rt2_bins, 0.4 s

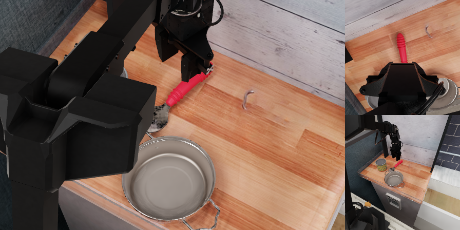R 374 95 73, -1 1 -100, -32 -95 -1, 36. Camera 9 -121 624, 45 28 -85, 53 -85 0

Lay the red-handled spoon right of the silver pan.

0 131 127 121 128 125 147 88
